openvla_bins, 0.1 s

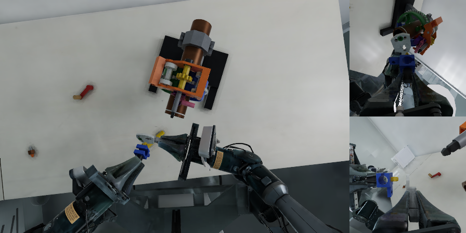R -28 67 473, -96 -27 9, 26 -73 63, 12. L -90 111 410, 70 -60 38, -17 -66 -73, 16. Camera 696, -1 -2 -100

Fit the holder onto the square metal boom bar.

128 128 128 128 128 128 0 128 128 128 128 128 128 0
